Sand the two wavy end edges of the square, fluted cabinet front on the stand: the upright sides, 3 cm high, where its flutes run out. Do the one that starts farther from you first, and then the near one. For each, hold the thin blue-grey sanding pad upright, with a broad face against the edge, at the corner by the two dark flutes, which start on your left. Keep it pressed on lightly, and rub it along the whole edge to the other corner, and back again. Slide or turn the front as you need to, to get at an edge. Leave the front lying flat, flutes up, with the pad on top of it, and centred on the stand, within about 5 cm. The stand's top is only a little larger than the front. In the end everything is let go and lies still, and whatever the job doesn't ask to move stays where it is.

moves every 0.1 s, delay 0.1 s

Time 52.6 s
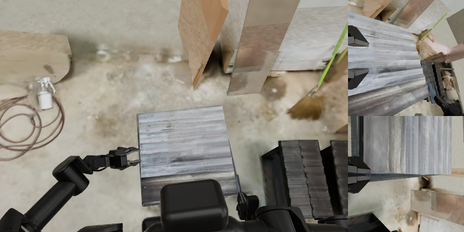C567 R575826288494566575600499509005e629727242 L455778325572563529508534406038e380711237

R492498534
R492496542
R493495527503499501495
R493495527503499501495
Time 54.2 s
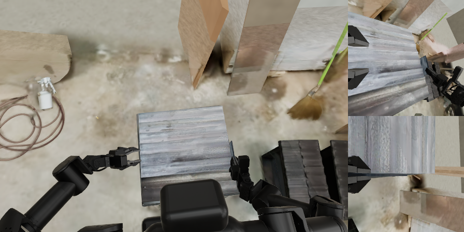C567 R571826334494563577600499508005e624734255 L455778325572563529508534406038e380711237

R493498532
R492496541
R493495527e492508505
R493495526503499501495e491508505
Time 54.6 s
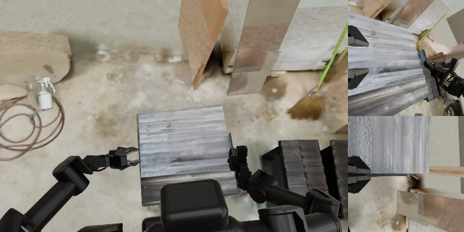C567 R569826346494563578600499508005e621736259 L455778325572563529508534406038e380711237

R493498530
R492497537
R493495526
R493495526
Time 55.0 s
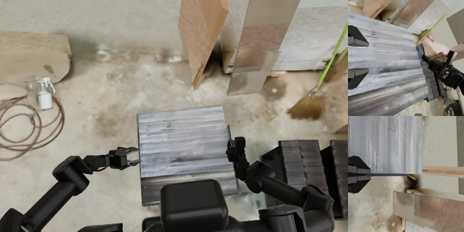C567 R569826356494562578600499508005e617739263 L455778325572563529508534406038e380711237

R493498532
R491495540502499501495
R492495526e487508509
R493496525e486508509
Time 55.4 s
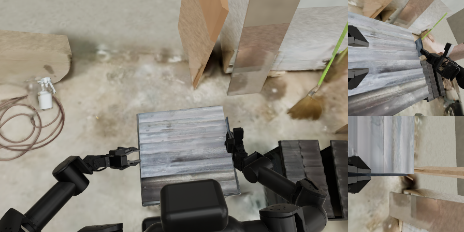C567 R567826368494561579600499509005e612742269 L455778325572563529508534406038e380711237

R493498531501500501495
R492496539
R492495526
R492494526502499501495
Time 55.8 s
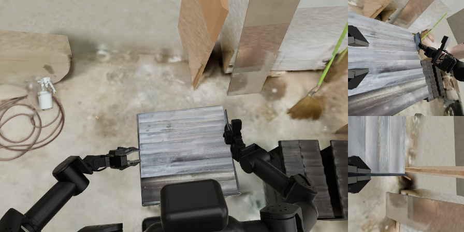C567 R566826379494561579600499508005e605744274 L455778325572563529508534406038e380711237

R492497532
R491495539502499501495
R492495526
R491495525
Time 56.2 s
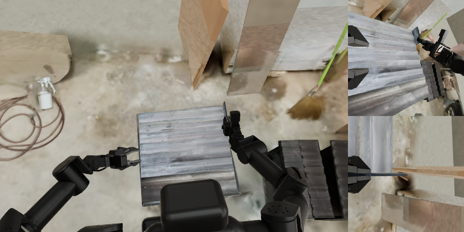C567 R566827390494560580600499508005e597744282 L455778325572563529508534406038e380711237

R491497532
R490495540502499500495
R491495526
R492497510
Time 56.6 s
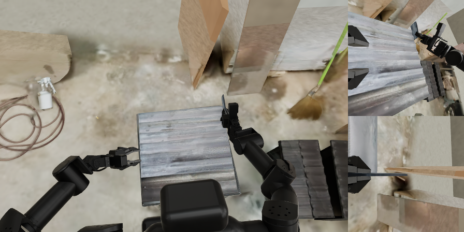C567 R565827401494559580600499508005e589744288 L455778325572563529508534406038e380711237

R493501502
R494501486
R495500471
R497503461
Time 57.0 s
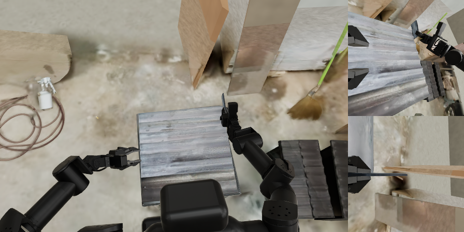C567 R565826397495558581600499508005e591744286 L455778325572563529508534406038e380711237

R496504472498499501495
R496504472e515505478
R496501467e518504473
R497504459
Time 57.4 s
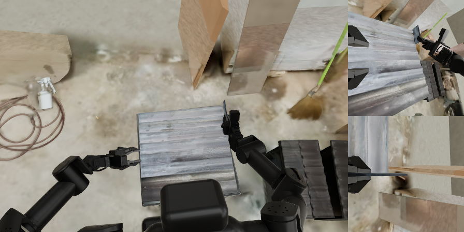C567 R566826386495559581600499507005e600745277 L455778325572563529508534406038e380711237

R496504471498498501495
R497504472498498501495
R497501466
R498503459498499501495
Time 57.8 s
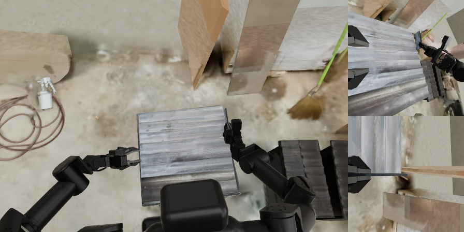C567 R567826374494559581600499508005e607745269 L455778325572563529508534406038e380711237

R497504472
R496504472
R497501466499499500495
R498503458498498500495
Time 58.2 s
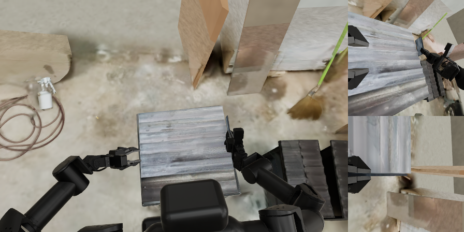C567 R568826363495560580600499507005e612743262 L455778325572563529508534406038e380711237

R497504471498498500495e508498482
R496504471e506499481
R497501466
R498503459498499501495
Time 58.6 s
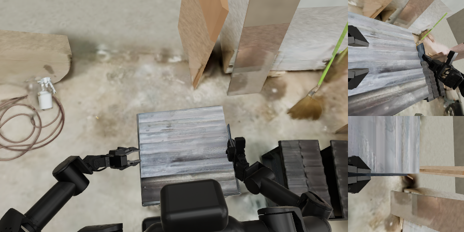C567 R569826351495560580600499507005e617741255 L455778325572563529508534406038e380711237

R497504471497498501495
R497503470
R497501464
R497504457
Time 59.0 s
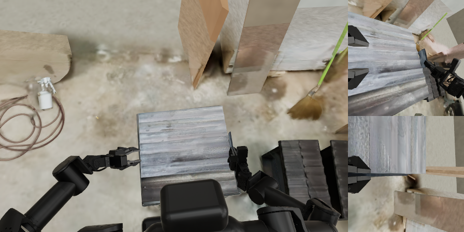C567 R570826340494561579600499508005e621738250 L455778325572563529508534406038e380711237

R496504470
R496504470497499500495
R497501465
R497502458
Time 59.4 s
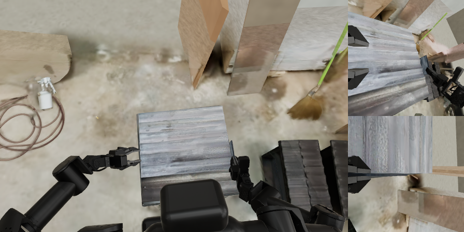C567 R571826329495562578600499507005e623735245 L455778325572563529508534406038e380711237

R496504469e503496484
R497504469498498501495e503495484
R497501464
R498502457497499501495
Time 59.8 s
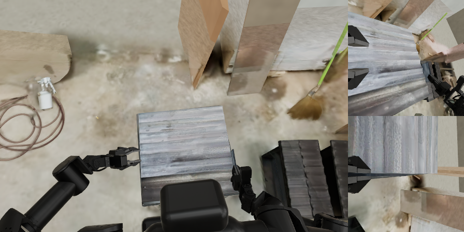C567 R572826317494562578600499508005e625733239 L455778325572563529508534406038e380711237

R497503470497499501495
R496502470
R497500465
R498503459497499500495
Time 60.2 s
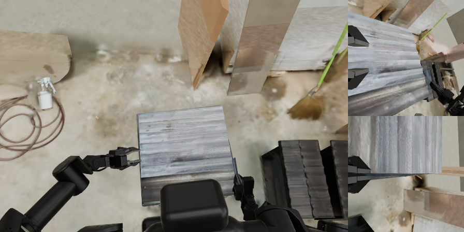C567 R573826305495563578600499507005e627730235 L455778325572563529508534406038e380711237

R497503470497499500495
R496501475
R496500476
R497502476
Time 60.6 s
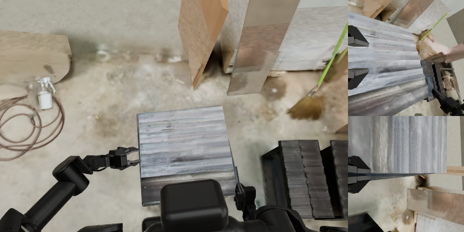C567 R574826296495564577600499507005e627729232 L455778325572563529508534406038e380711237

R497502480
R497501483
R497501485e500497491
R497501487e500497492
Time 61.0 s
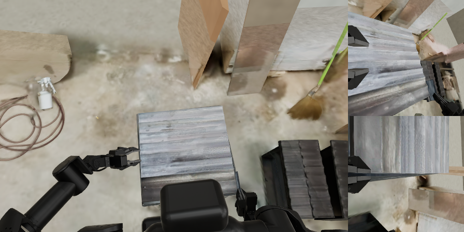C567 R574827290495564576600499508005e627728230 L455778325572563529508534406038e380711237

R497501488
R497500490
R497501490
R496501492
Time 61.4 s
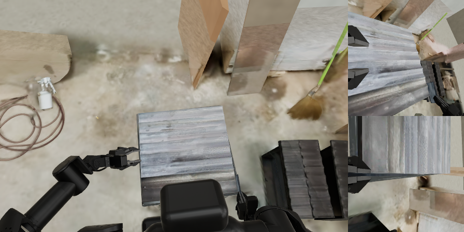C567 R575827287495565576600499508005e627727228 L455778325572563529508534406038e380711237

R496501494
R496500496
R496500496
R496500496
R500500500500500500495
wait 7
R501503499499499500495
R501505498498499501495
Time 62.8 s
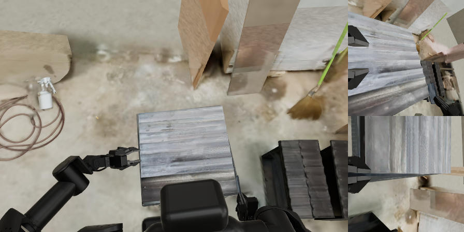C567 R575827286495565576600499508005e627727228 L455778325572563529508534406038e380711237

R499505500
R498503503
R497501507
R497500509
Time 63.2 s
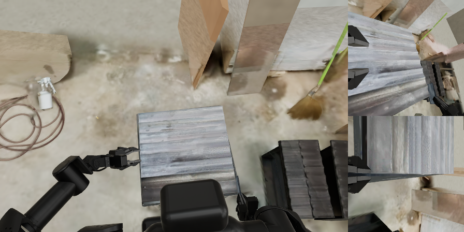C567 R575829287494566575600500508005e627728229 L455778325572563529508534406038e380711237

R496499523
R495498536502499501495
R494495545504499501495
R497494531503500501495
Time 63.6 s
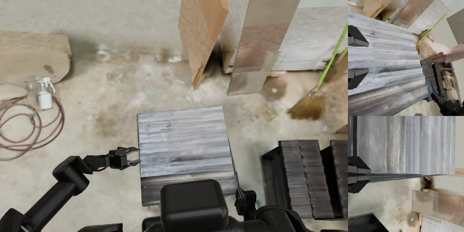C567 R574830297493566575600499509005e627729231 L455778325572563529508534406038e380711237

R496496528
R496498534502500500495
R495494544504500500495
R496496528
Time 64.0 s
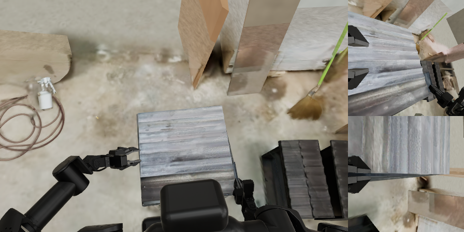C567 R573830308494565575600499509005e626732235 L455778325572563529508534406038e380711237

R496496528
R496498533
R495495543e492512508
R496495529e493509503
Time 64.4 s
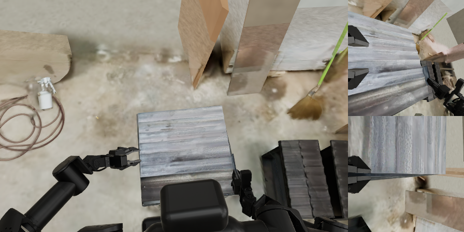C567 R572830319494565575600499510005e624735239 L455778325572563529508534406038e380711237

R496495528503501502495
R496498533
R495496542
R495494528
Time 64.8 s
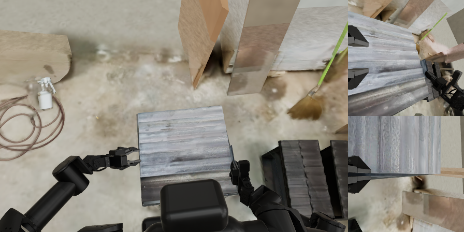C567 R571830330494565576600499509005e621738242 L455778325572563529508534406038e380711237

R496494528
R495498534502500501495
R494495542503500501495
R496495527
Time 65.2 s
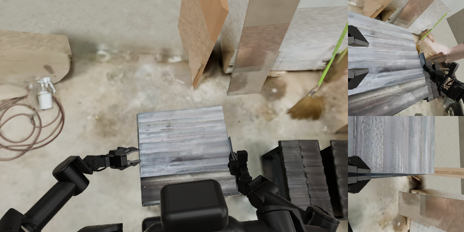C567 R570830342494563577600499509005e618741247 L455778325572563529508534406038e380711237

R496495528
R496498534
R495495542
R497494528e488508509
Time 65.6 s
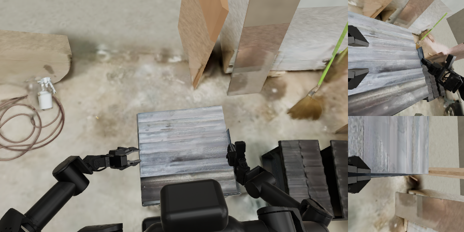C567 R569830353493563577600499509005e613745253 L455778325572563529508534406038e380711237

R496494527503500501495e487509509
R496498532
R495498539
R496495526
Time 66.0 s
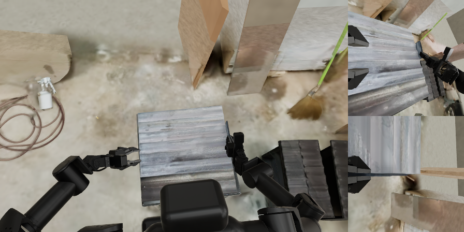C567 R568830365493562578600500509005e608747258 L455778325572563529508534406038e380711237

R494495526
R493499532501500500495
R492497539
R493496525
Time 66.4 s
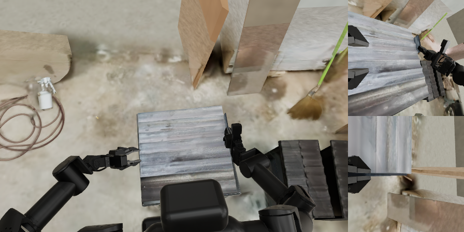C567 R567830376494562578600499509005e602749266 L455778325572563529508534406038e380711237

R494495526502500501495
R493497533
R492495540
R493494526
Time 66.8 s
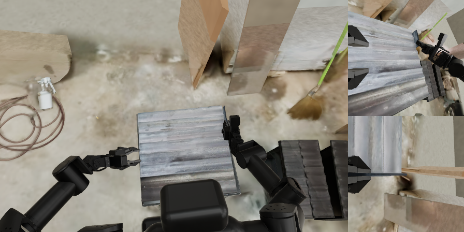C567 R566830387494561579600499509005e595749275 L455778325572563529508534406038e380711237

R493495526502500501495
R493498533
R492495540
R494494526
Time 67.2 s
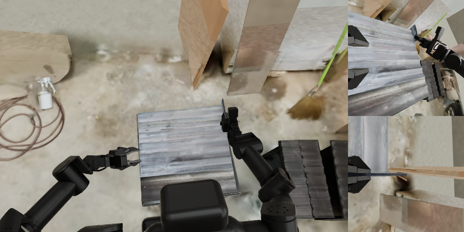C567 R564830398494560580600499509005e587748283 L455778325572563529508534406038e380711237

R495496511
R496502503
R497502486
R498501470
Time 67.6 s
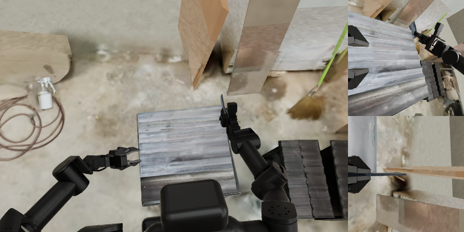C567 R564829400494559581600499508005e584747285 L455778325572563529508534406038e380711237

R499504460
R498505471
R499506471e513507474
R499504465e516507469
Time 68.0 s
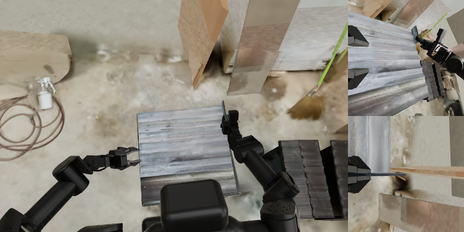C567 R565828389494558581600499508005e594750275 L455778325572563529508534406038e380711237

R500506458497500501495
R499505471497499501495
R499503473
R500505464
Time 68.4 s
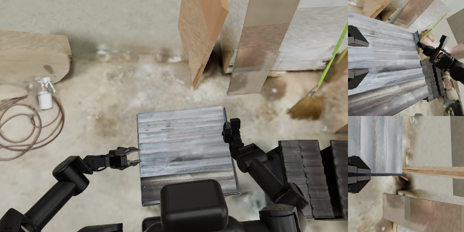C567 R566828378494559580600499508005e600750265 L455778325572563529508534406038e380711237

R501506457
R500506470
R499504472498500501495
R500502466
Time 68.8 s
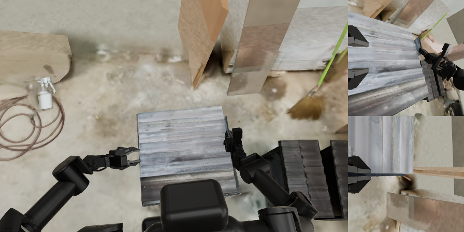C567 R567828366494560580600499508005e606749257 L455778325572563529508534406038e380711237

R501504458497499500495
R500506470497499500495
R500506470e505498478
R500502466e506496474
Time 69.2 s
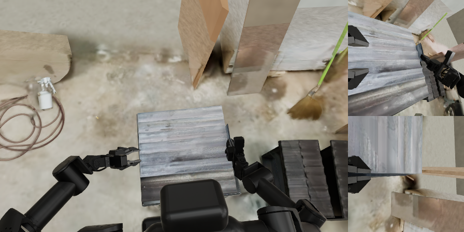C567 R568829354494561579600499509005e611747249 L455778325572563529508534406038e380711237

R501504458
R500505470497499500495
R500506469497499500495
R501505462497500501495
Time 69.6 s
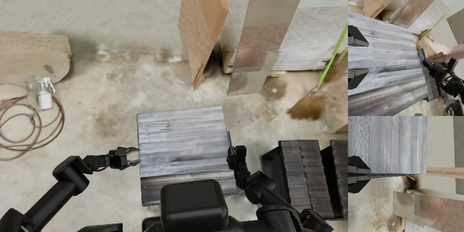C567 R569828343494561579600499508005e614745242 L455778325572563529508534406038e380711237

R501506455497500500495
R500503472
R500506470497499500495
R501507461497499500495
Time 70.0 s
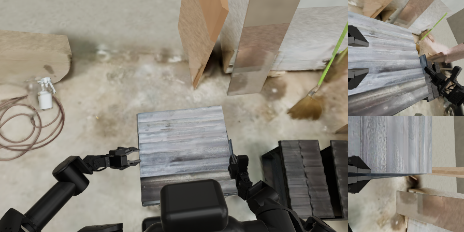C567 R570828331494562578600499508005e617741235 L455778325572563529508534406038e380711237

R501505456e505489475
R500507466496499500495e502493481
R500503471
R501500468
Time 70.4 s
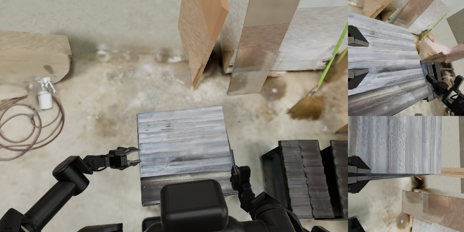C567 R571829319494563577600499508005e619738228 L455778325572563529508534406038e380711237

R502502459
R501503470
R501502472498500500495
R501500468
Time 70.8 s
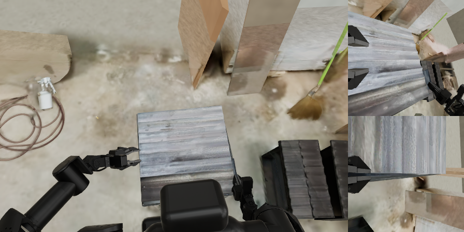C567 R572829307494563577600500508005e620734223 L455778325572563529508534406038e380711237

R501502462498499500495
R500503472
R500502476
R500500479
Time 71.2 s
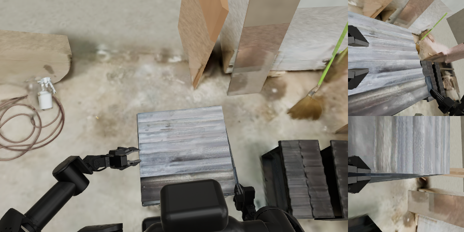C567 R573829296493564577600500509005e621731219 L455778325572563529508534406038e380711237

R501502478
R501502482
R500503483497500500495
R500504484e498496491
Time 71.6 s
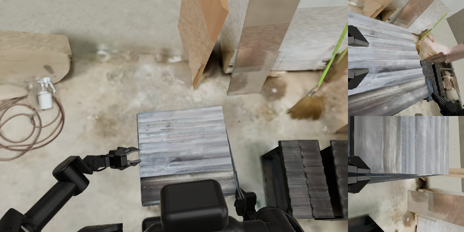C567 R574828292493563577600500508005e621729217 L455778325572563529508534406038e380711237

R500505484e497497490
R500504485
R500501491
R500500492
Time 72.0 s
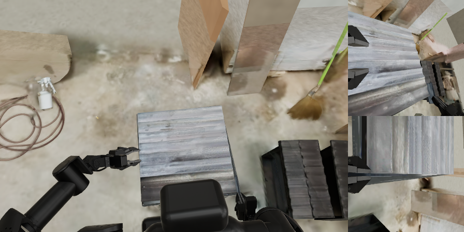C567 R574830287493566575600500509005e621728214 L455778325572563529508534406038e380711237

R500500494
R500501496
R499501498
R499501498
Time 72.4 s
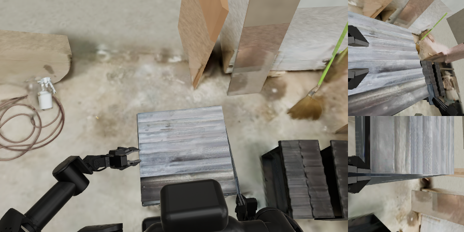C567 R574830285493566575600500509005e623726215 L455778325572563529508534406038e380711237

R499500499
R500500500
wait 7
R503483503
R506467507
R497462518500499503495
R487465526499499507495
R471479537499498513495
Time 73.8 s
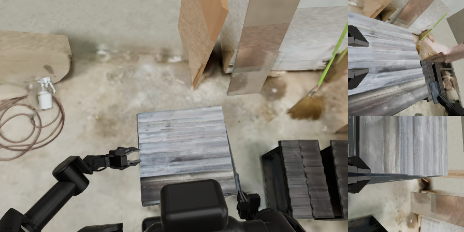C567 R571817291489567574599506509005e627722219 L455778325572563529508534406038e380711237

R461495544499497517495
R458499551499498519495
R458500552499498519495
R459500552499498519495e476537513
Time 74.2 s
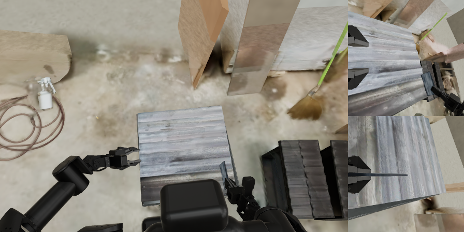C567 R553816307466564569593534514005e624730225 L455778325572563529508534406038e380711237

R459500552499498519495e473538515
R460499554499499519495
R460500554499499519495
R458500553498498519495
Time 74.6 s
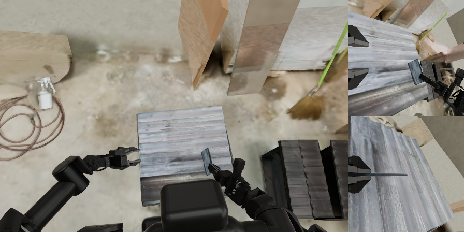C567 R534818325445554564578561516005e613744233 L455778325572563529508534406038e380711237

R458501552498498519495
R459501553499498519495
R459503550498498518495
R475513534499499511495
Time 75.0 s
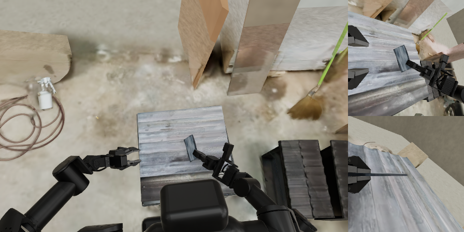C567 R516819342429539558557581515005e599754246 L455778325572563529508534406038e380711237

R491522519500501504495
R500524506e481506507
R500516504
R502507505
